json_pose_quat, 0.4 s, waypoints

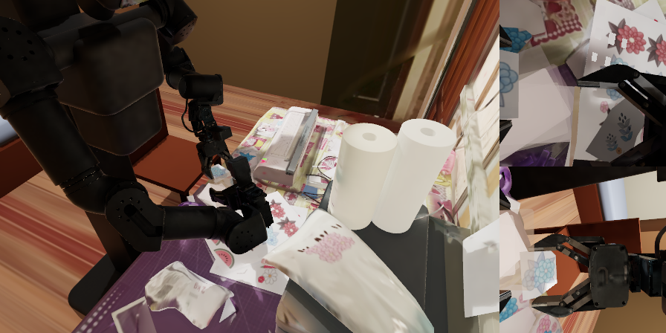R 223 79 91, -81 46 -36, 50 87 0, 75. L 174 148 71, 41 -19 -89, -43 -90 -1, 69. Camera 597 -502 754, -33 69 -65, 90 43 -1
{"right": {"position": [0.223, 0.079, 0.091], "rotation": [0.545, -0.214, -0.798, -0.144], "gripper": 0.075}, "left": {"position": [0.174, 0.148, 0.071], "rotation": [0.048, 0.948, -0.218, 0.226], "gripper": 0.069}}

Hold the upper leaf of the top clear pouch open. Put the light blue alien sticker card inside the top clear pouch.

{"right": {"position": [0.226, 0.080, 0.092], "rotation": [0.547, -0.213, -0.797, -0.142], "gripper": 0.069}, "left": {"position": [0.180, 0.109, 0.069], "rotation": [0.059, 0.939, -0.252, 0.225], "gripper": 0.062}}
